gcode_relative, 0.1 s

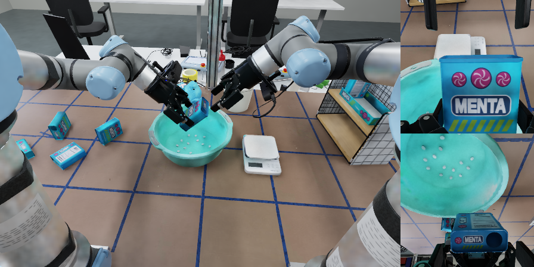R 478 -17 278, -1 70 -71, -100 -1 0, 88. L 475 43 217, 0 -71 -71, -100 0 0, 81. Camera -111 -18 674, 74 5 -67, 7 -100 1

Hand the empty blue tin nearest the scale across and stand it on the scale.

T1 G91 G1 X-0.2 Y0.5 Z0.0 A0.1 B-0.1 C0.0 S88.0
T2 G91 G1 X0.0 Y0.0 Z0.0 A0.0 B0.0 C0.0 S41.2
